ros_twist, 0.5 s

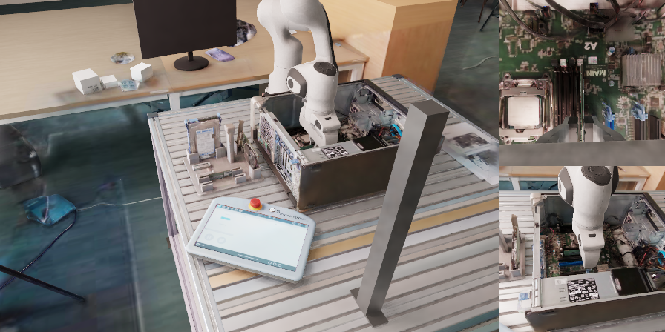R 363 210 50, -2 -1 -100, 77 64 -2, 7. Camera 1487 402 812, -74 -28 -60, -36 93 0

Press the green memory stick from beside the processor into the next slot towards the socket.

twist: {linear: {x: 0.007, y: -0.004, z: 0.198}, angular: {x: 0.00, y: 0.00, z: 0.00}}
gripper: {position: 0.009}
